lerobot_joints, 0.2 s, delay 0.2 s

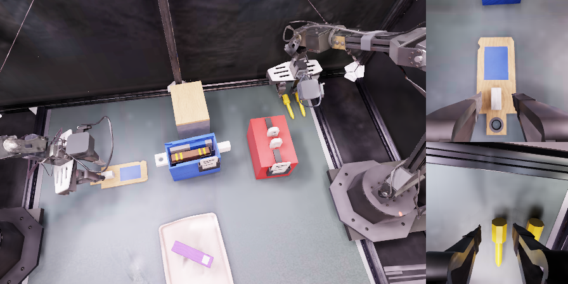R joints -68 16 18 1 59 -165, 352 -331 33, -8 0 -100, 11 -99 -1, 34. L joints 47 -13 58 -43 27 78, 162 220 61, 2 -51 -86, -100 -4 0, 32. Camera -122 -38 732, 43 -6 -90, -14 -99 0
{"right_j1.pos": -68.1, "right_j2.pos": 16.4, "right_j3.pos": 18.2, "right_j4.pos": 1.0, "right_j5.pos": 59.1, "right_j6.pos": -164.8, "right_grip.pos": 64, "left_j1.pos": 46.5, "left_j2.pos": -12.9, "left_j3.pos": 57.6, "left_j4.pos": -43.1, "left_j5.pos": 27.1, "left_j6.pos": 77.7, "left_grip.pos": 61}

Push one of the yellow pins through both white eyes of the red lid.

{"right_j1.pos": -68.3, "right_j2.pos": 18.8, "right_j3.pos": 18.6, "right_j4.pos": 1.3, "right_j5.pos": 58.2, "right_j6.pos": -165.3, "right_grip.pos": 64, "left_j1.pos": 46.5, "left_j2.pos": -12.9, "left_j3.pos": 57.6, "left_j4.pos": -43.1, "left_j5.pos": 27.1, "left_j6.pos": 77.7, "left_grip.pos": 61}
